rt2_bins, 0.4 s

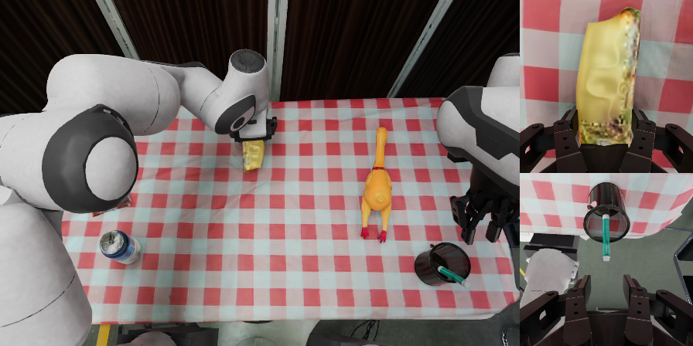R 284 -406 236, -64 -10 -76, 15 -99 0, 38. L 590 56 17, 1 0 -100, -13 99 0, 54. Camera 108 -2 899, 39 3 -92, 5 -100 -1

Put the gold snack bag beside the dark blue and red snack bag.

0 128 128 128 128 128 128 140 109 170 153 128 128 128 211
